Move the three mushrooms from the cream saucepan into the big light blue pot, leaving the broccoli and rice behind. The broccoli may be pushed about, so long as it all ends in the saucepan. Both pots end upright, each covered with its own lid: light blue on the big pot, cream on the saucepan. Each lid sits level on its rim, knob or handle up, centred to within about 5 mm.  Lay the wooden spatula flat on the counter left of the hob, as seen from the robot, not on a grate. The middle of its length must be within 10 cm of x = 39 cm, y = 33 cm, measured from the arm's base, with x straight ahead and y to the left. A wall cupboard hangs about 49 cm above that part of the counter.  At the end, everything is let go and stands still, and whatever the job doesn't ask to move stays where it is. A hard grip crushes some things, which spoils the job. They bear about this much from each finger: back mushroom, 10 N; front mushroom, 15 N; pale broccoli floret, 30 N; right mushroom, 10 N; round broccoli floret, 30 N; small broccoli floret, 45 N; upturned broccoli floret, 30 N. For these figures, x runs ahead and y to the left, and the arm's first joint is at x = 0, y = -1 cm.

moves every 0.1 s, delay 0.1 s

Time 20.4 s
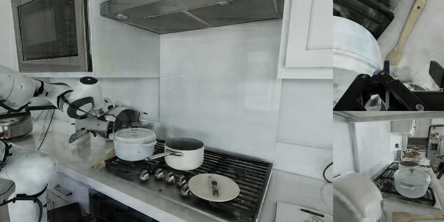C509 R419570499492584554400492496062e368510360

R553477511497489496500
R551486521495489496500
R548494526494491496500
R548498531493491496500
R549499532494492496500
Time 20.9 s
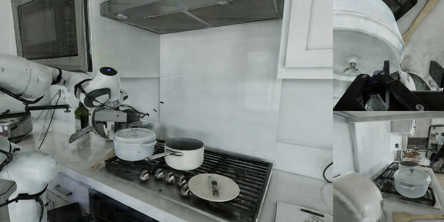C509 R433562504487582556402496483062e378505366

R547498532494492496500
R538499526495494497500
R533499523495495498500
R529499520496496498500
R527499517497497498500
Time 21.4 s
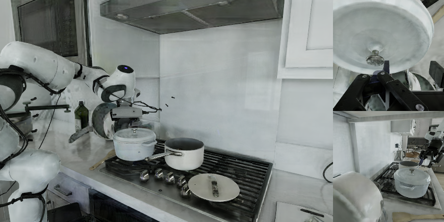C509 R445561513485583553403499475062e387498378

R524499515497497498500
R521499512496497499500
R518500511496498499500
R517500510496498499500
R516501510497499499500
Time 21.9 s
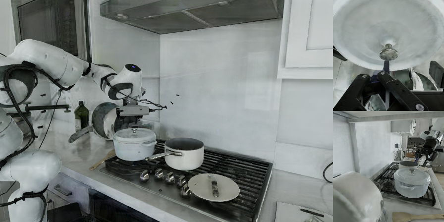C509 R450559517484583553404500471062e390496385

R516501509497499499500
R516501508497499499500
R513501506497499499500
R510502505497499500500
R508502503496500500500
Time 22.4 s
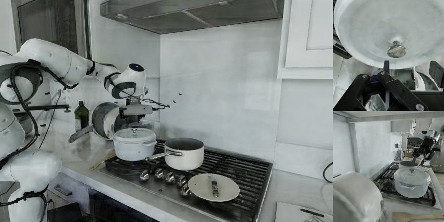C509 R453559519483583553405500469062e391495388

R507502502496500500500
R507502502497501499500
R507502502497501499500
R507503502
R505502501
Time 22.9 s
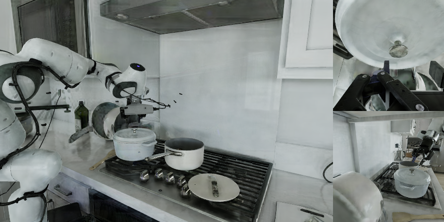C509 R454559519484584552405500469062e391495390

R503502501
hold
hold
hold
R499499498
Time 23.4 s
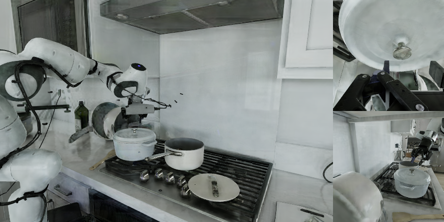C509 R455560520484585551405500470062e391494392

R499499498
R499499498
R499499499
R499499499
R499499499
R499499499
R499499499
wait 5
R499512505
R499520509
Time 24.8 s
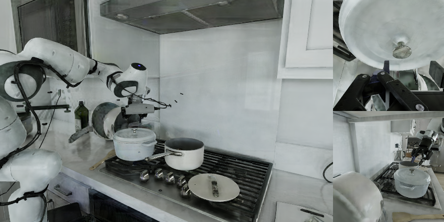C509 R454560520484585551405500470062e391494392

R500524512
R503525515
R505522516
R505519516
R506516515
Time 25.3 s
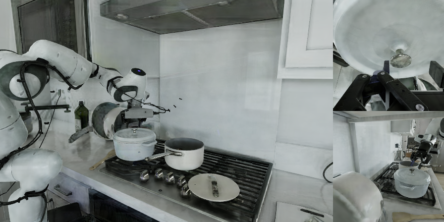C509 R453567522483586549405498470062e393494395

R506513513
R506512512502499498500
R506512511503499498500
R505512511503499498500
R505511511503499498500
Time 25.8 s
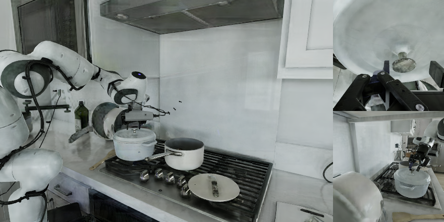C509 R453570524483586549405498470062e393493398

R505509509
R506507508
R506505507
R506504506
R506504506
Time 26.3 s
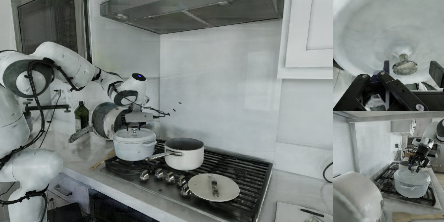C509 R452571525483586549405498470062e393493399

R506504506
R505504505
R504503503
R502502502500500500460
R501500500500500500460
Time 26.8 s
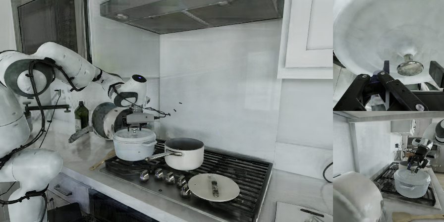C509 R454573527484585551405500469058e393493400

R501499500500500500460
R501498499500500500460
R501498499500500500463
R501498499500500500464
R501498499500500500464
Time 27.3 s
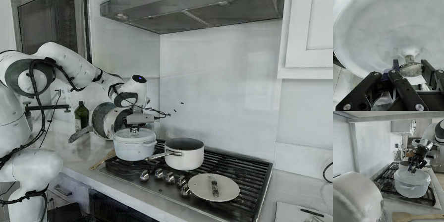C509 R454573527484585551405500469036e393493401

R501498499
R501498499
R501498499
R501498499
R501498499
R501498499
R501498499
R501498499
R501498499
R501498499
R501498499
R501498499
R501487499
R501476500
R502464500
R502454502
R501459503
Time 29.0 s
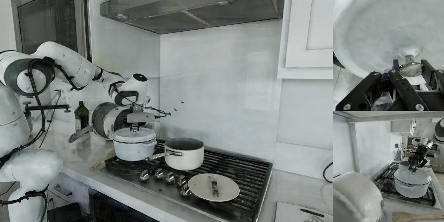C509 R455570525483585549405499468036e392493401

R499466506
R496474508
R493479508
R493480508
R494480508
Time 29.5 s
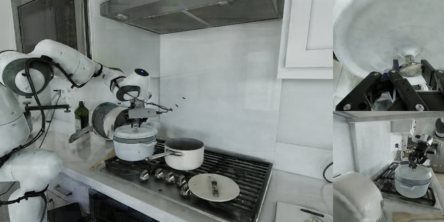C509 R456566525483586549405500468036e392493400

R494481507
R495485505
R496491502
R498497500
hold
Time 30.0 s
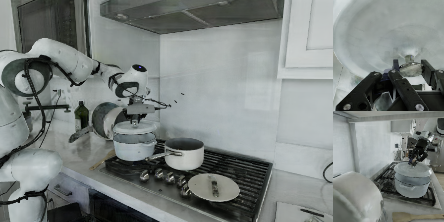C509 R454560527484585551405500470036e392493399

R500503500
R500504501
R500504501
R490505489
R481506478
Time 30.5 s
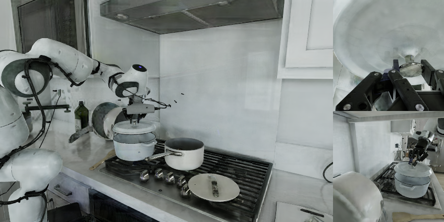C509 R454561526484585550405500469036e392493397

R472506468
R474502471
R471499468
R470499466503501500490
R467501463503501499490
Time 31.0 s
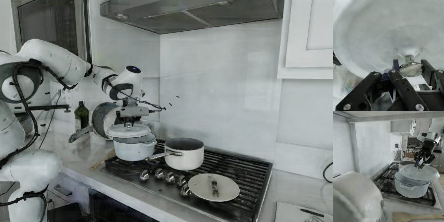C509 R445563517482586548405498469036e389496386

R473501470
R470502471
R466503472
R464504473
R458504478501504499490
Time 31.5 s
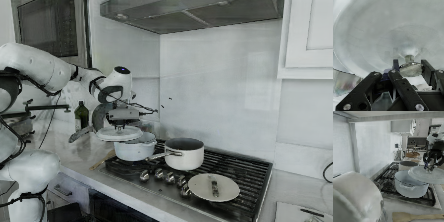C509 R435565506482585549405498468036e383501372

R454504482501506499490
R458503487501506499490
R458503495502508498490
R459504503502510498490
R460504509502512498490
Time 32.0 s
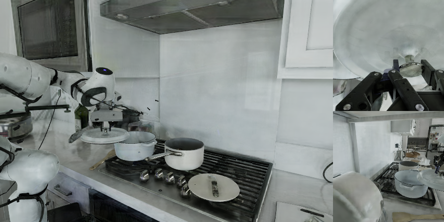C509 R418566503484585550404498474036e375507363

R459504514502512498490
R460504517502512499490
R460504520503512499490
R472503516503510500490
R472503517503510500490
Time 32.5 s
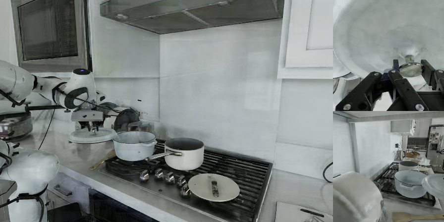C509 R400567507493586550401500486036e370510360

R471502518503510501490
R466502521503511500490
R473501518503508500490
R472505521502509500490
R472508524502510501490
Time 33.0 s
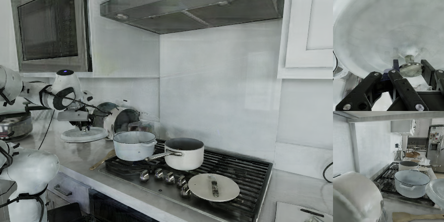C509 R388567512498586551400501495036e366509361

R470511528502511501490
R471519532502509501490
R475527536501507501490
R481530536501505502490
R487537537500504502490
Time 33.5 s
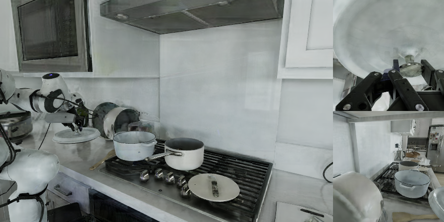C509 R374572519504585553400501505036e363505368

R492540538500504502490
R494543538500504502490
R500534531500503501490
R504537527500503501490
R507539524501503501490
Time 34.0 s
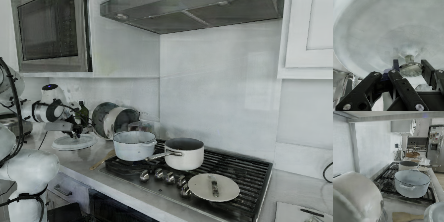C509 R368585528504585552400501506036e364497383

R508543524501504501490
R510547518501503501490
R512546513501503500490
R514542508
R515534506501503500490
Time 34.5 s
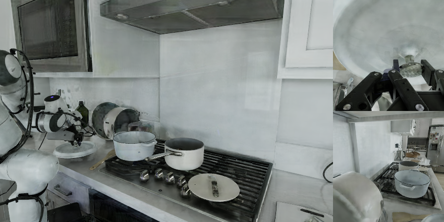C509 R367599533503585552400500507036e365492397

R515527504
R515519504501503500490
R515515503502503499490
R515514502502502499490
R514513502502502499490
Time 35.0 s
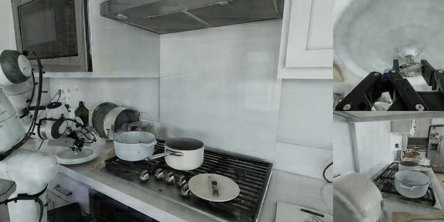C509 R367606533503586552400499507036e366491406

R515514501
R515515500
R515515500502502499490
R516512500501502498490
R516509499501502498490
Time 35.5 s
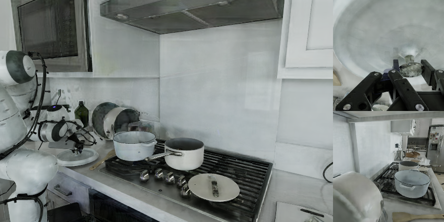C509 R366609534502586552400499507036e367491409

R516507499501502498490
R515506499
R515506499
R515506499
R514506499
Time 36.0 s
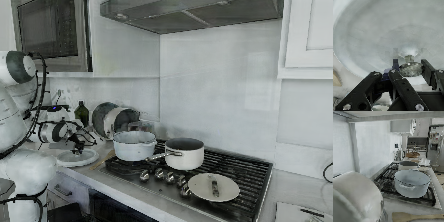C509 R368610534504585552400499508036e366491410

R510505498
R505505498
R501505497
R500505497
R500505497
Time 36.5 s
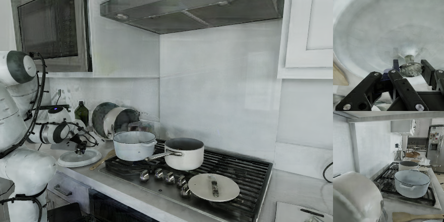C509 R370610534505584553400500510036e366491411

R500505497499499500519
R500505497499499500519
R500505497499499500519
R499507495498500500511
R499508494
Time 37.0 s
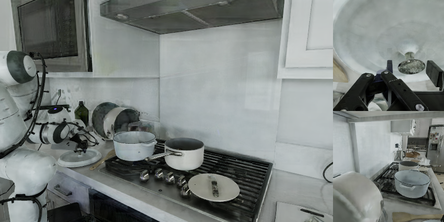C509 R370609535505584555400500509055e366491411

R499508494
R499506496
R498504498
R498502499
R498501500
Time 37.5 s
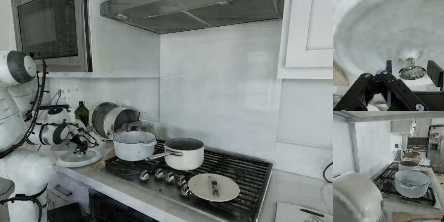C509 R370611534505584554400501509055e366491411

hold
hold
R501480488
R502460476
R515446465499506502500
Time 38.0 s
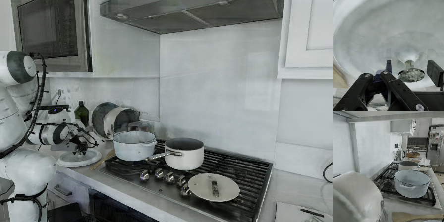C509 R371610532505586551400500510055e365492406

R526437456499510502500
R534444454499512502500
R535454455499513502500
R536464459499513502500
R528477470499511502500
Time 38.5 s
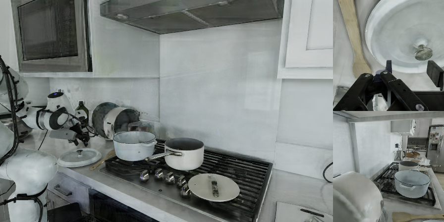C509 R381592520509588547403498522055e360498381

R529481473500510502473
R531483474500510502473
R536482472500511503477
R530484477500509502487
R532484476500509501500e481519481
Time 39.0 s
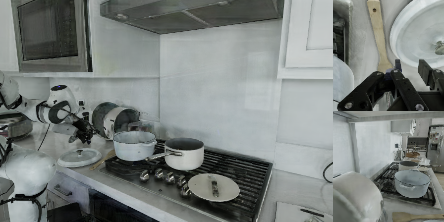C509 R393585512512589544406495535028e354505371

R534484475500509500500e480519484
R539484472499510500500
R532486477500507500500
R534485478500507500500
R536485478499507501500
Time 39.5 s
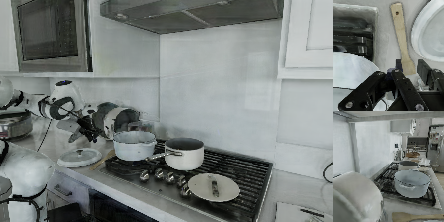C509 R404581504515590542412493547028e347510368

R541484476499508501500
R534486482499506501500
R536486484499506501500
R538486485499507501500
R544486484499509501500
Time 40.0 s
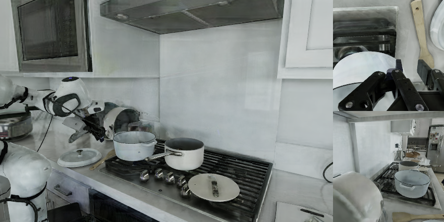C509 R417577497517590540418490557028e343511369

R536489488499507501500
R538490490498508501500
R541491492498509502500
R548491492499512503500
R540493494499510503500
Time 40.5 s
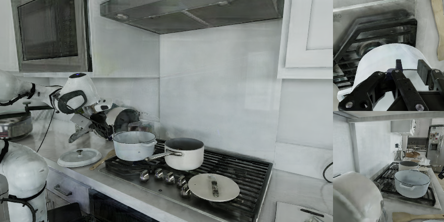C509 R430574492521590538426488567028e342509374

R542494496499511503500
R545494498499512503500
R551493498499514503500
R544494500499511502500
R546495501500512502500
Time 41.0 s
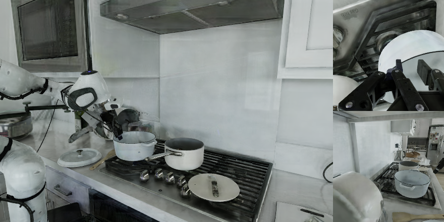C509 R444572490522591535437485577028e344503383

R549495502500513502500
R554494501500515502500
R546495501500512501500
R548496502500512501500
R551496503500513502500
